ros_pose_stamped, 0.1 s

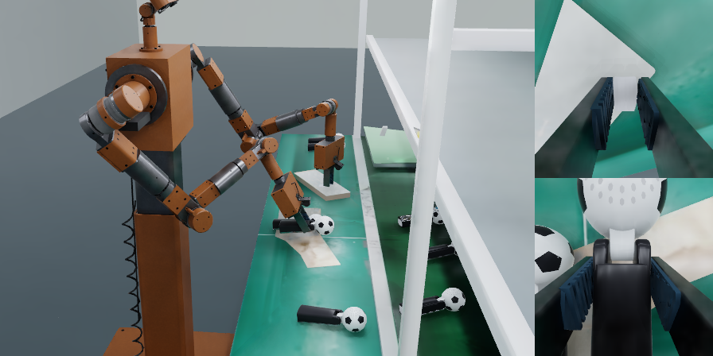R 453 29 62, 51 -3 -86, -7 -100 0, 38. L 517 422 63, 0 -1 -100, -43 -90 1, 19. Camera 522 -1775 875, -10 93 -34, 99 11 0
right_pose: {position: {x: 0.4534, y: 0.0291, z: 0.0619}, orientation: {x: 0.964, y: -0.035, z: 0.262, w: 0.007}}
right_gripper: {position: 0.0382}
left_pose: {position: {x: 0.5165, y: 0.4218, z: 0.0635}, orientation: {x: 0.975, y: -0.220, z: 0.000, w: 0.005}}
left_gripper: {position: 0.0189}

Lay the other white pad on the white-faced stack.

right_pose: {position: {x: 0.4526, y: 0.0355, z: 0.0424}, orientation: {x: 0.964, y: -0.031, z: 0.264, w: 0.007}}
right_gripper: {position: 0.0000}
left_pose: {position: {x: 0.5197, y: 0.4438, z: 0.0509}, orientation: {x: 0.976, y: -0.219, z: -0.002, w: 0.003}}
left_gripper: {position: 0.0064}
